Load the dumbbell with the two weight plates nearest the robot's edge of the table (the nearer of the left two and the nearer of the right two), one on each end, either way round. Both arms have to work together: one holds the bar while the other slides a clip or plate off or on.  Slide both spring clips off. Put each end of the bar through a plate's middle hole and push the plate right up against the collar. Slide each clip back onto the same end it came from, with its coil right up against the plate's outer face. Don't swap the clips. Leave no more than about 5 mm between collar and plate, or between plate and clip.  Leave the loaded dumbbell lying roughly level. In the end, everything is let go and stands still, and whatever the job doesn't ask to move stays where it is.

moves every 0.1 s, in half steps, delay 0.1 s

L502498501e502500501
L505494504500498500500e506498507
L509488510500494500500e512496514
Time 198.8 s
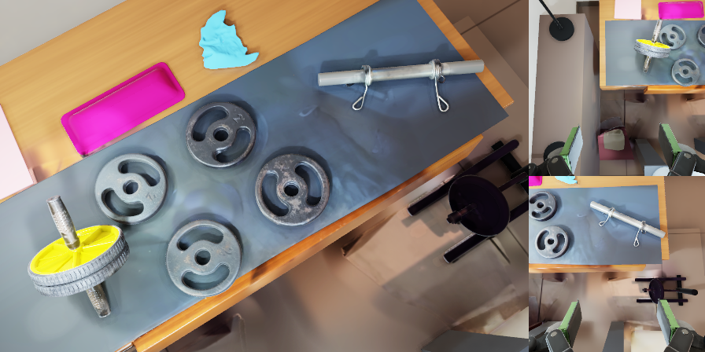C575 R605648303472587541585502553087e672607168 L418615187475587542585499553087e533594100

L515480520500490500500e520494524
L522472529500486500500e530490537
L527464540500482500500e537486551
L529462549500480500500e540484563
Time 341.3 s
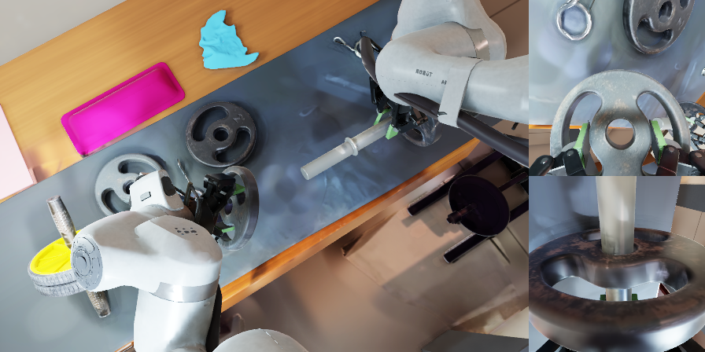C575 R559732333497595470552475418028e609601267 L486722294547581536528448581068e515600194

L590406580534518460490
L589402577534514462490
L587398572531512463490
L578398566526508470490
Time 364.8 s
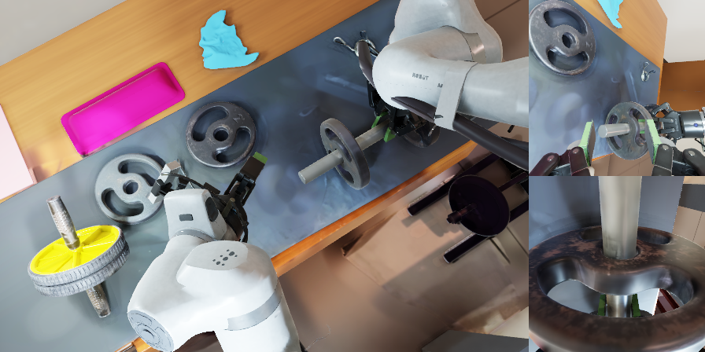C575 R558734332497595469553475419028e609602267 L493705306531561573545423546060e531596185

R500504504 L399598472473518578500
R500504504 L401608473472518580500
R500504504 L400616474472518581500
R500504504 L406622475469518582500
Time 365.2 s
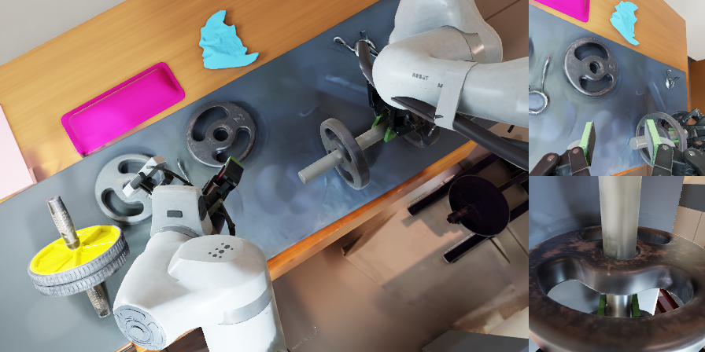C575 R558734332497595469553475419028e609602267 L480706305518569570564438545060e533598187

R500504504 L410622477469516582500
R500504504 L430608476472514566500e580604563
R500504504 L438608478472512564500e578608557
R500504504 L445604476476512561500
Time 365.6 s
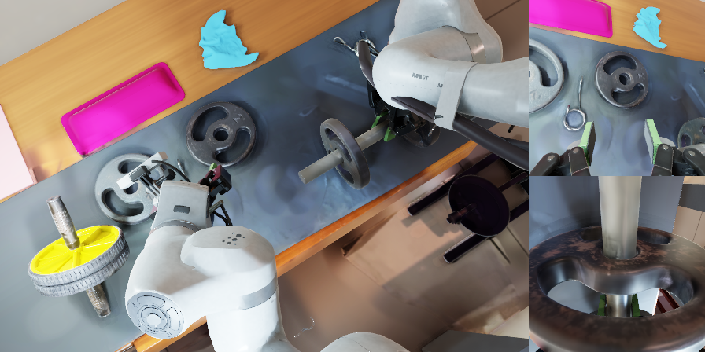C575 R558734332497595469553475419028e609602267 L471713305503576565579458544060e539605192

R500504504 L447602475477512560500
R500504504 L456594477480508548500
R500504504 L460592476480506546500
R500504504 L462588477481506544500
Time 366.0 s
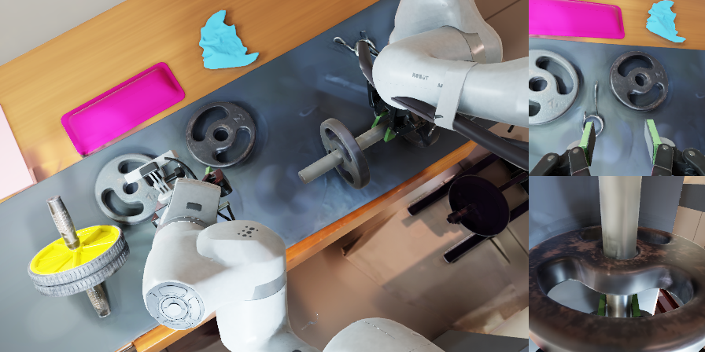C575 R558734332497595469553475419028e609602267 L468718305494578563586472543060e543610195

R500504504 L465588476481506544500
R500504504 L465588474482506542500
R500504504 L464586473482506542500
R500504504 L464586473482506542500
